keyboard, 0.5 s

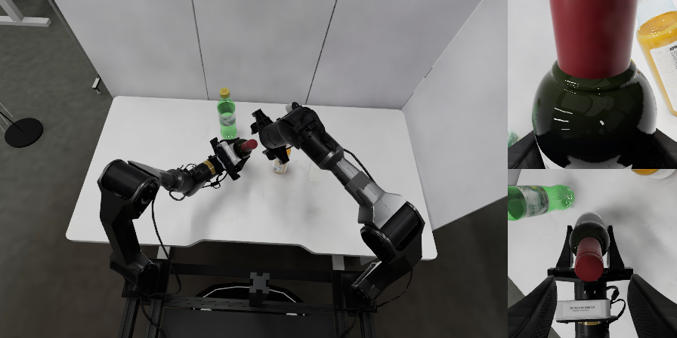R 32 654 425, -29 87 40, 50 50 -71, 51. L -30 808 493, 67 27 69, 51 50 -70, 61. Camera 940, 1 89 46, 100 -2 0

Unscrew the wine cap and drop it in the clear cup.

R> a18 f34 w14 k1 q1 j1 x1 L> x15
